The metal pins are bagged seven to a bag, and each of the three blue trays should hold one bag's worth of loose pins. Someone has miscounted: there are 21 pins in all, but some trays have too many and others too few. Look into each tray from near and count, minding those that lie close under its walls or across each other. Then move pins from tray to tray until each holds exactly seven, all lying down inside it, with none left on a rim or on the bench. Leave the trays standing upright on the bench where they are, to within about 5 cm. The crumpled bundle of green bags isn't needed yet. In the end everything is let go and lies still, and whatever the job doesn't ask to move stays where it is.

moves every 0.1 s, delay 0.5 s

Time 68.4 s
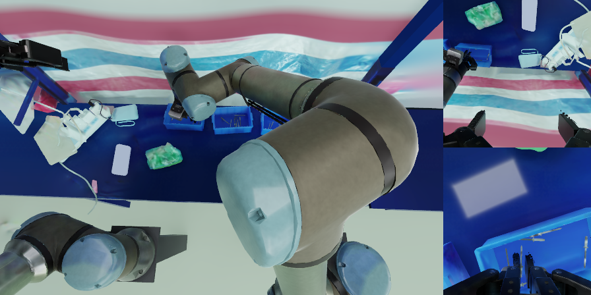C569 R470689357501600500408500539009 L411587333502587549400501502088

R500503500
R500504500
R500504500
R500503500
R500503500
R500503500
R500502500
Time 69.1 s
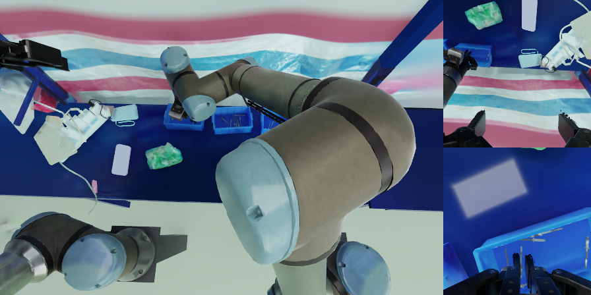C569 R470690357501600500408500539009 L411587333502587549400501502088

hold
R500501499
R500501499500501500491
R500501499500501500491
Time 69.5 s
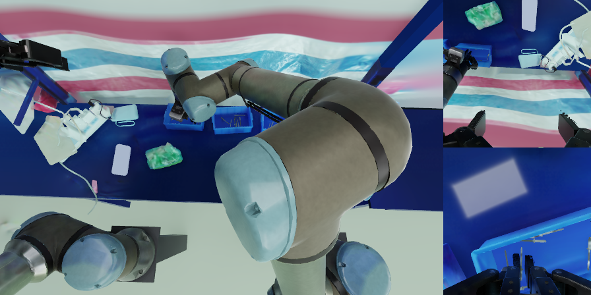C569 R470691357501600500408500539009 L411587333502587549400501502088

R501501499500500500492
hold
hold
hold
hold
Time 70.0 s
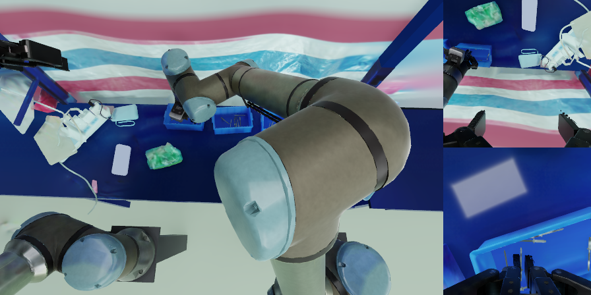C569 R469691357500600500408500540005 L411587333502587549400501502088

hold
hold
hold
R501499499
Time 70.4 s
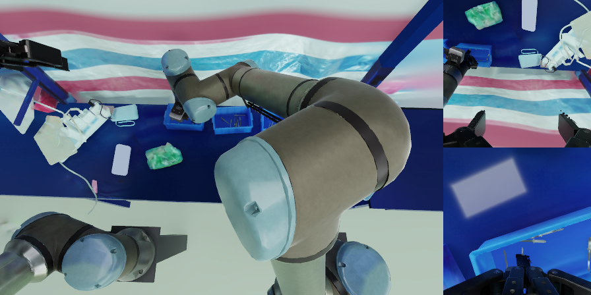C569 R469691357500600501408500540002 L411587333502587549400501502088

R501497499
R501493499
R500490500
R499485501
R499483502
R499482502
R499483502
R499483501
R500482501
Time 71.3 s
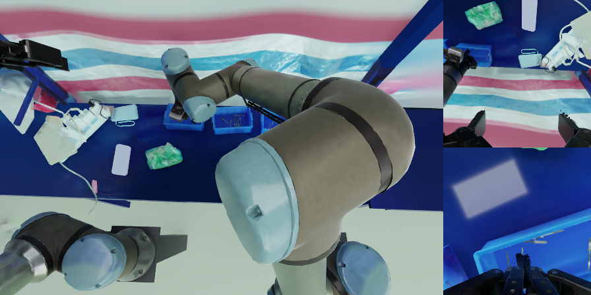C569 R470690357501600500408501540002 L411587333502587549400501502088

R500482501
R499482502
R499483502
R499482502
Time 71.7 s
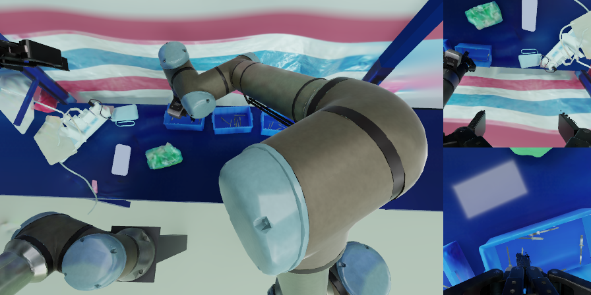C569 R470685357501600500408501540002 L411587333502587549400501502088

R500487501
R499492501
R499497501
R499497501
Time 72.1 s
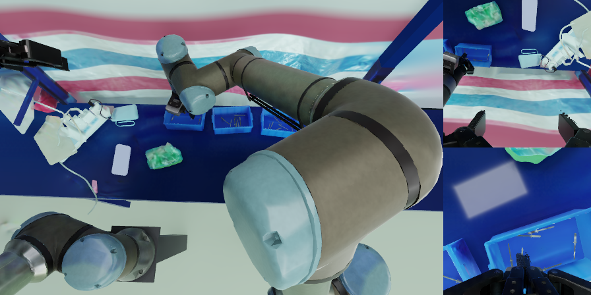C569 R470680357501600500408501540002 L411587333502587549400501502088

R500497501
R500497501
R500498501
hold
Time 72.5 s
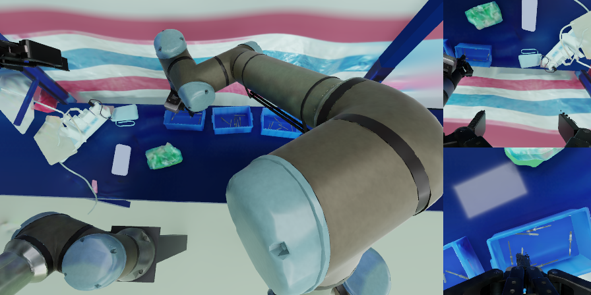C569 R470677357501600500408501540002 L411587333502587549400501502088

hold
R506499503
R525498511501499501499
R553498519502498502499
R580498524503496502499
R600498523504495502499
R613498518505494501499
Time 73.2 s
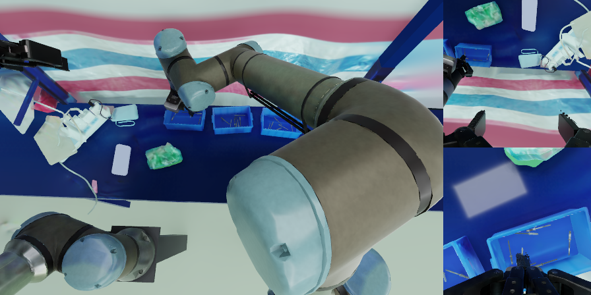C569 R470676357500600500408500540002 L411587333502587549400501502088

R619500508506494501499
R618501498506494500499
R611502488506494499499
R598503481506495498499
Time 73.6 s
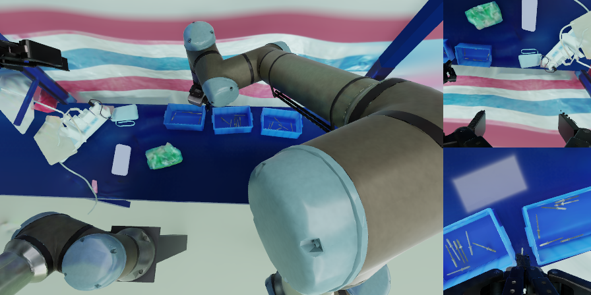C569 R490675364498600503407497536002 L411587333502587549400501502088

R580503477505496497499
R560503479504497498499
R536502485502498498499
R516502493
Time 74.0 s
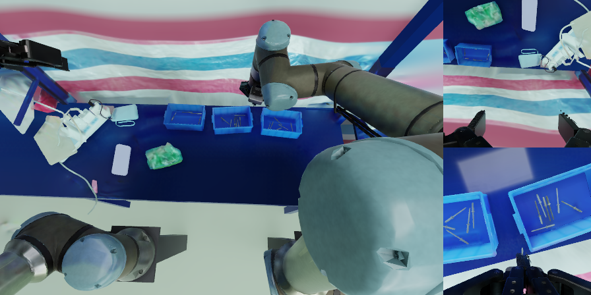C569 R533675366497599511404494529002 L411587333502587549400501502088

R503502498
hold
R500502499
R500502499
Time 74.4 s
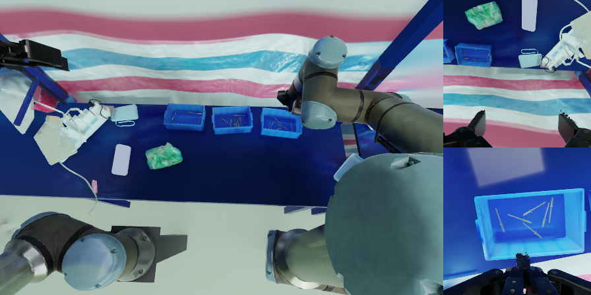C569 R559675359500599516403496524002 L411587333502587549400501502088

R500502499
R500502499
hold
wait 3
R498500496497493499499
